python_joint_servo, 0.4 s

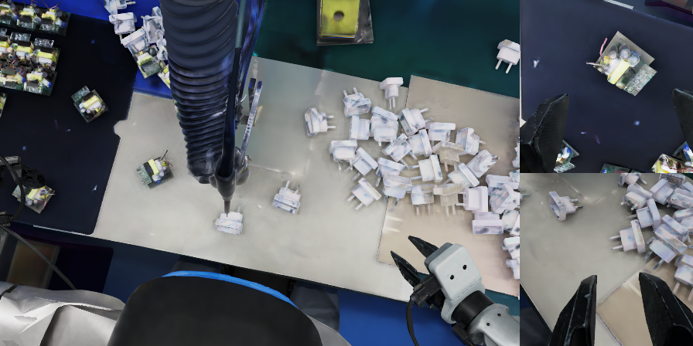R joints 45 -107 26 -18 56 -48 10, 162 -203 93, 54 60 -58, 74 -67 0, 28. L joints -6 99 -14 20 100 -79 26, 138 382 66, 0 -10 -100, -29 95 -9, 71. Camera 100 -6 718, 20 4 -98, 21 -98 0
right.servo_j([0.787, -1.862, 0.452, -0.312, 0.973, -0.831, 0.176])
right.gripper.move(0.028)
left.servo_j([-0.107, 1.735, -0.239, 0.349, 1.738, -1.373, 0.462])
left.gripper.move(0.071)

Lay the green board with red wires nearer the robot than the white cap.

left.servo_j([0.028, 1.888, -0.419, 0.174, 1.856, -0.965, 0.659])
left.gripper.move(0.065)
